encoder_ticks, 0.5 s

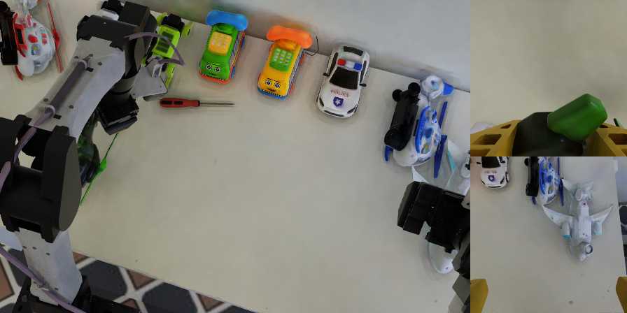R joints -14 76 98 -84 -6 -10, 272 -274 325, 48 0 -88, -2 -100 -2, 94. L joints 1 114 89 -72 -17 44, 346 286 91, -13 30 -95, -70 -70 -13, 44. Camera 42 -46 1061, 28 9 -95, 29 -96 0
1893,2915,3165,1094,1975,1934,94,2060,3349,3062,1227,1855,2549,44

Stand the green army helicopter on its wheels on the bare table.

1893,2915,3165,1094,1975,1934,94,2086,3374,3095,1198,2163,2476,0
